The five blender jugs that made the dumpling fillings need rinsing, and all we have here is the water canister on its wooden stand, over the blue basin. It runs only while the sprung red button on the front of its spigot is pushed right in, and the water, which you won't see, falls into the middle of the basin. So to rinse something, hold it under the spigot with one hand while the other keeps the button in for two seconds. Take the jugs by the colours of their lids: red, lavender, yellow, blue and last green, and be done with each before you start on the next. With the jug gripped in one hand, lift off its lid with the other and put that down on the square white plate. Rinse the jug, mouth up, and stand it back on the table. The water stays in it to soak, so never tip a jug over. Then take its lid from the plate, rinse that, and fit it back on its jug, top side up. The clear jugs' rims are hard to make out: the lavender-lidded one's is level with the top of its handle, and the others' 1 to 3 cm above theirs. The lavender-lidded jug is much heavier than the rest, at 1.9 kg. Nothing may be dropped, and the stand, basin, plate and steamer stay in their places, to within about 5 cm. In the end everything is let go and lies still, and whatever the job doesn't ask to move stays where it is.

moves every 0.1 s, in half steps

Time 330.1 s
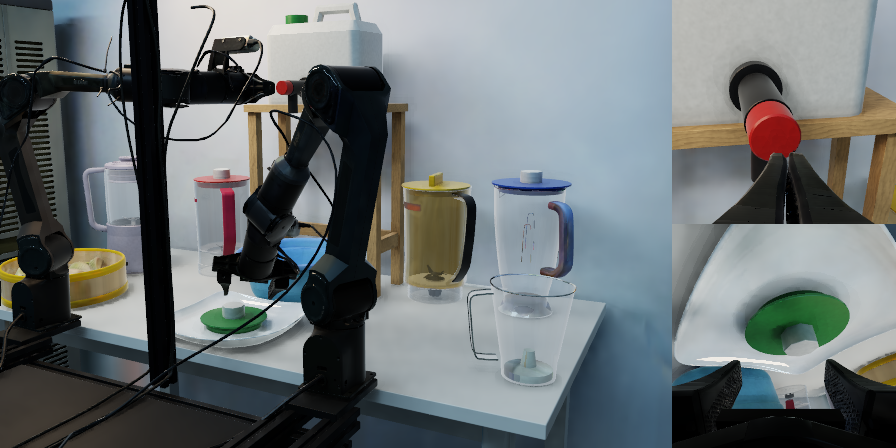C510 R455585547479572566403490480072 L468494591565503576576505435000

R480496509510496485500
R483496507508496487500
R483494507508496487500
R485494506508498487500
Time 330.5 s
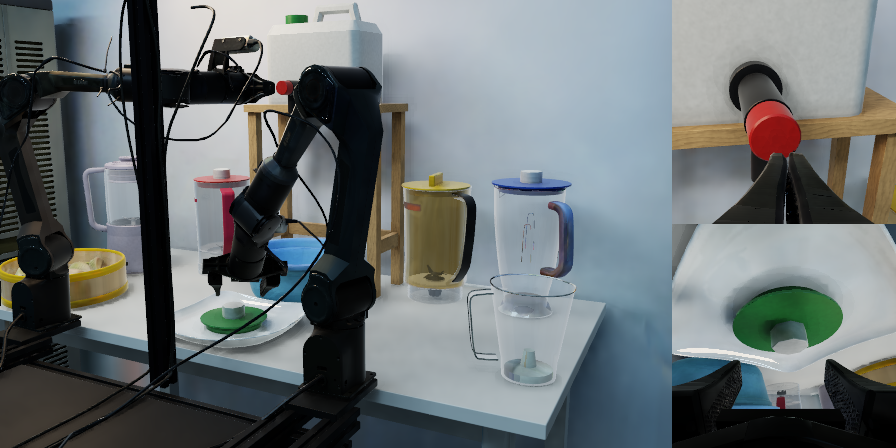C510 R451585548481571568403497476072 L468494591565503576576505435000

R487496506508498487500
R493498505506500491500
R493496505506500491500
R491496505506500491500
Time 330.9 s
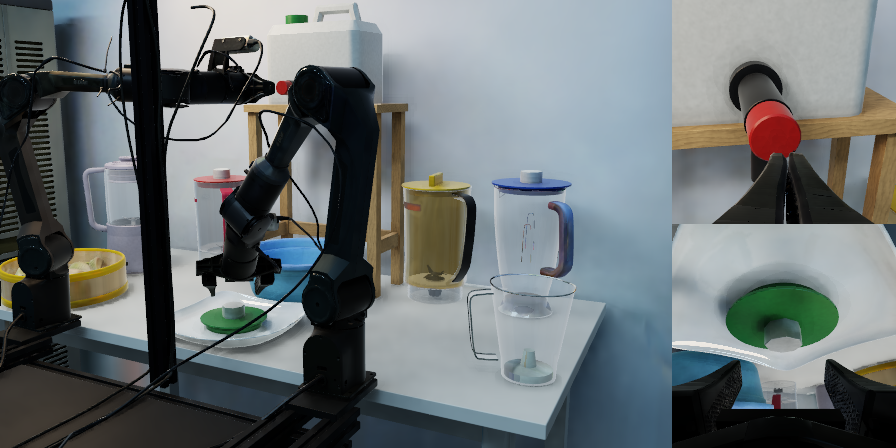C510 R449585548483570569403502475072 L468494591565503576576505435000

R493496503505500493500
R499498504503500494500
R502498502
R504498503
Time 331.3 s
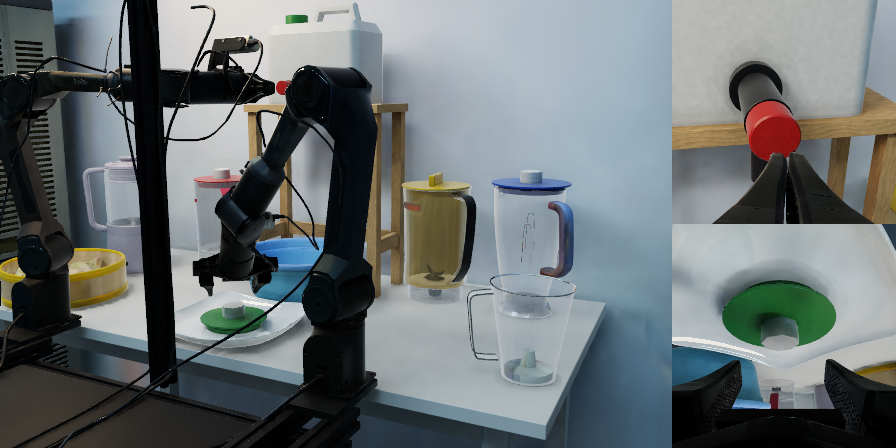C510 R449585548484570570403503475072 L468494591565503576576505435000

R504498503
R502498502
R502498502
hold
